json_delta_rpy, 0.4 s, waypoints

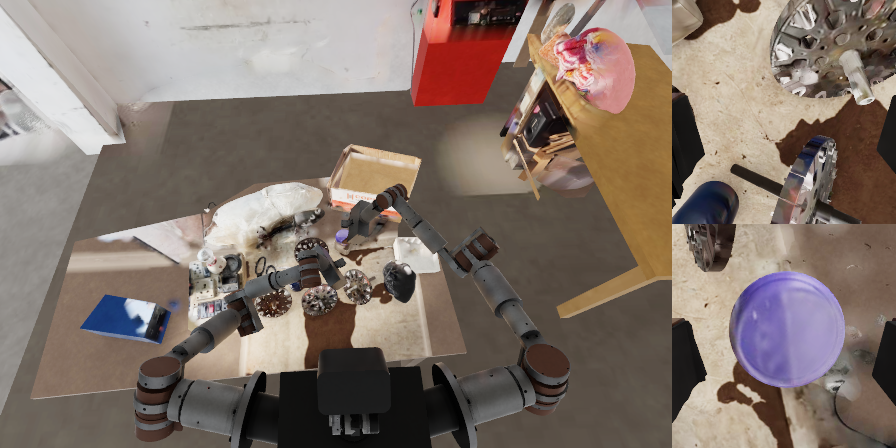R 584 -27 137, 8 41 -91, 99 -16 1, 72. L 409 19 162, 16 -29 -94, -87 -49 1, 72. Camera -33 14 1336, 48 0 -88, -4 -100 -2

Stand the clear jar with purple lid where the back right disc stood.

{"right": {"position": {"x": -0.2, "y": -7.0, "z": 20.9}, "rotation": {"roll": 1.1, "pitch": 0.0, "yaw": -0.5}}, "left": {"position": {"x": 0.0, "y": 0.1, "z": 0.0}, "rotation": {"roll": -0.1, "pitch": 0.0, "yaw": -0.1}}}
